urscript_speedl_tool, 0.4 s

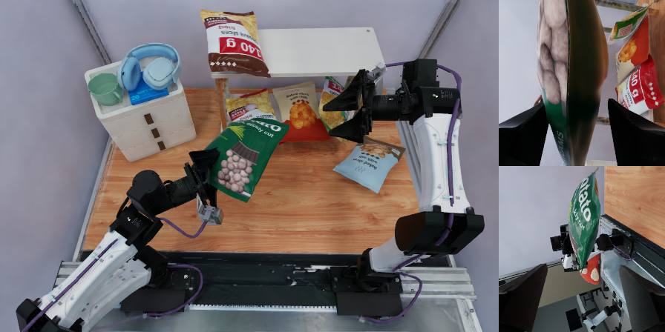R 180 557 454, -89 34 31, 33 94 -8, 83. L -81 634 388, 90 -2 44, 9 99 -13, 64. Camera 953, -2 86 51, 100 2 0

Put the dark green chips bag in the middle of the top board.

speedl(in_tool([-0.007, -0.009, 0.000, 0.08, -0.07, 0.06]), a=5) # right
rq_move(1) # right
speedl(in_tool([0.019, -0.007, 0.039, 0.05, 0.46, 0.04]), a=5) # left
rq_move(89) # left
